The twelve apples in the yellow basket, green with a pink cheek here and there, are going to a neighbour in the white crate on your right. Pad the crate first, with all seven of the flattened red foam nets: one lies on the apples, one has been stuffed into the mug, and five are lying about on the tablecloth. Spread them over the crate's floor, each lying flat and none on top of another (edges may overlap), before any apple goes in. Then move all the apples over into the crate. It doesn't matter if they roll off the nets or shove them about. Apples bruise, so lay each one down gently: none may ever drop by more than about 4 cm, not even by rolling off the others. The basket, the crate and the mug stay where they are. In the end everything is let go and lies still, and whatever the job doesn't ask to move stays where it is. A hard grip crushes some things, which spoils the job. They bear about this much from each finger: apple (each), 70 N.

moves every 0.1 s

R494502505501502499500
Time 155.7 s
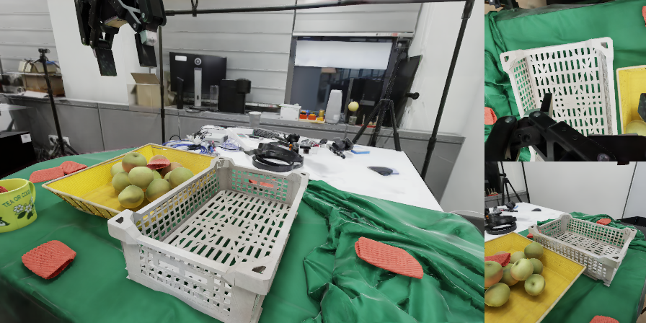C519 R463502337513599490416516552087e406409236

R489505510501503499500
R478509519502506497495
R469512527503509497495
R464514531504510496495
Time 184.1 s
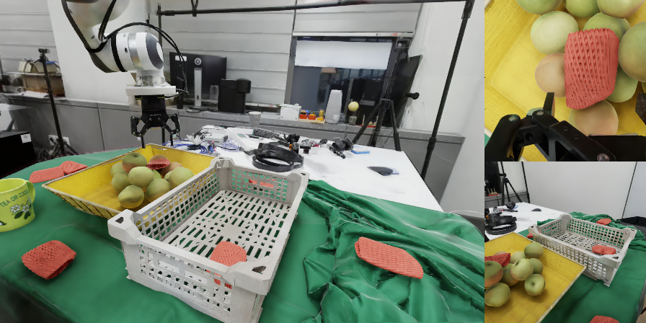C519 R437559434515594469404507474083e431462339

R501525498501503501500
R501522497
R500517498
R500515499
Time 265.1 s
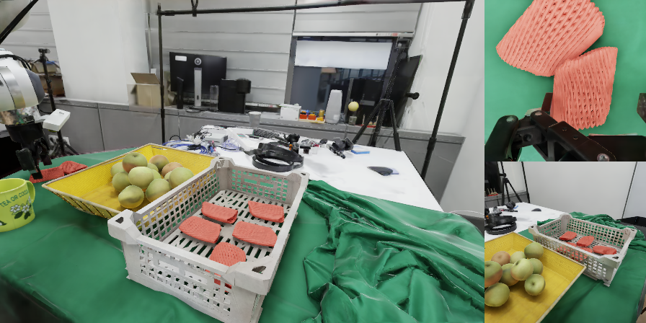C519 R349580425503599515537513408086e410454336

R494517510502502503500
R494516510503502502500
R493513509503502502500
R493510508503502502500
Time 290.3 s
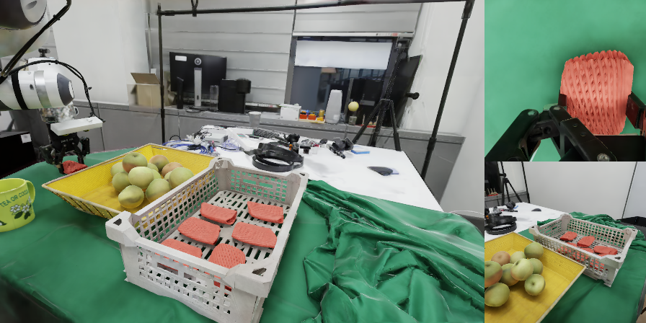C519 R360583441502600504455504411060e406469339

R501502498
R500502499
R500502499
hold
R499501499
R499501499
R499501499
R499501499
R499488499
R499475499
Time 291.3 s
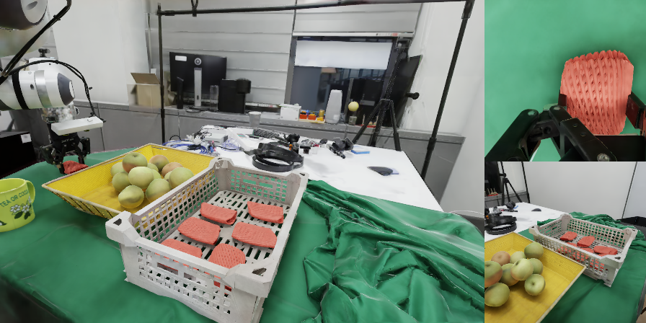C519 R360583441503600503455504411060e406468339

R499451499
R497428499501499500490
R497408498
R496423494
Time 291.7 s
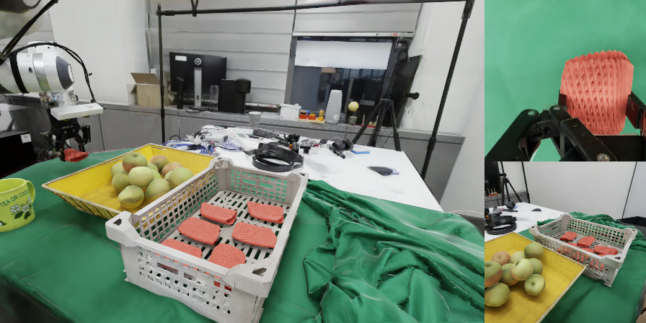C519 R361569443503600504454505411060e407463338

R499423489501498500490
R509426484
R519423481501498500490
R536425475502498500490
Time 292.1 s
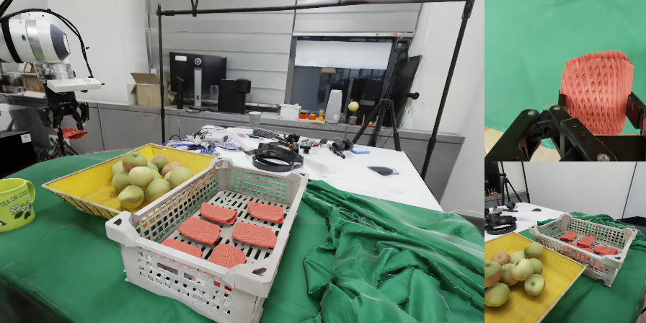C519 R364551443504600506455507411060e410451334

R549429470
R538449470
R536464469
R533476469502498500490
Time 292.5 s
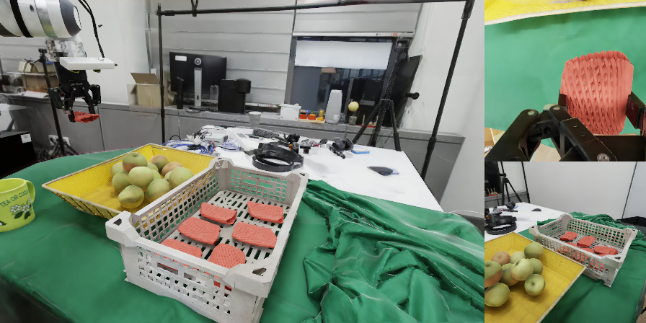C519 R378538439505600505455507411060e417438328

R534481470503498500490
R525482475503498501490
R528482476503498501490
R530483476504498501490
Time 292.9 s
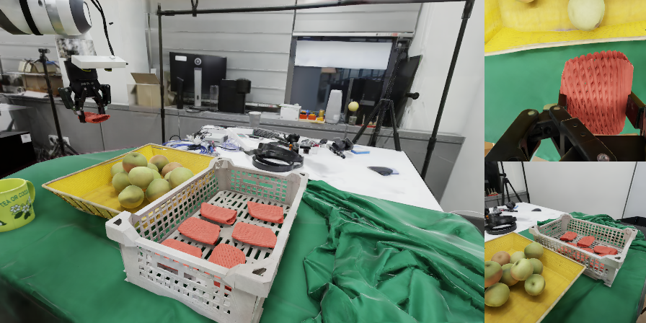C519 R390537435506600505456507410060e421432323

R535484475504498501490
R527484478504498501490
R529484478504498501490
R530484478504498501490
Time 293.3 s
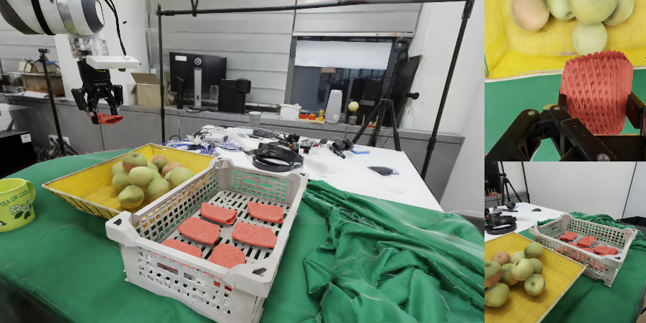C519 R401537431506600506457507410060e426427319

R534484477505498501490
R526484480505498501490
R528485479505499501490
R529485478504499500490
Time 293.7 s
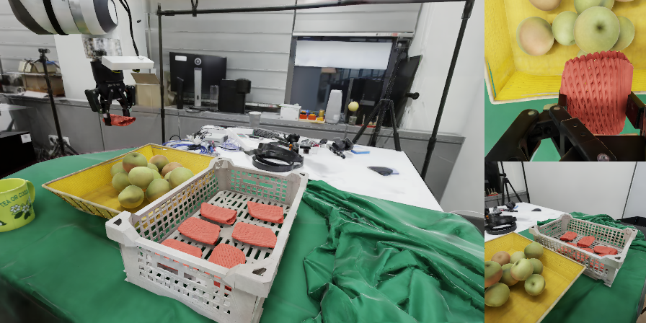C519 R412537427505600506457508410060e429423315

R534485477504498500490
R527485481504498500490
R529485481505498500490
R531485480505499500490
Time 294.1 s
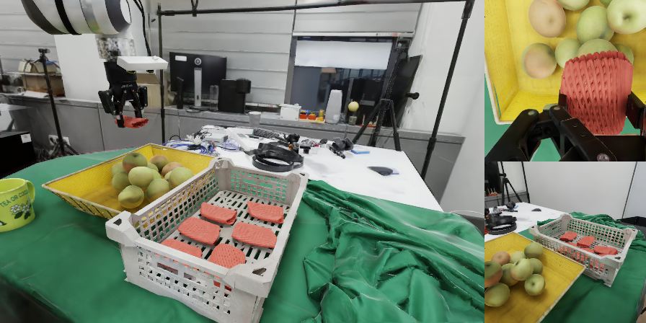C519 R423537423505600507458508410060e432420311

R535485479505499500490
R528485482505499500490
R530485481505499500490
R531485480505498499490
